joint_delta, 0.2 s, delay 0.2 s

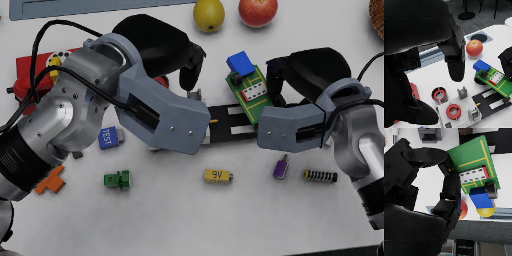R joints -22 -33 20 2 -41 11 23, 331 -132 98, 1 21 -98, 92 39 9, 18, tips 5 72 126, 4 97 121, -41 42 60. L joints -62 51 -48 -13 9 23 -38, 296 37 214, -21 -5 -98, -62 78 9, 49, tips 3 -56 120, -2 -119 127, -40 -49 61. Camera 54 30 776, 34 -3 -94, -8 -100 0

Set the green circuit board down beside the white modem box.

R514497498360524499562482 L499500500499500501500497i500500500
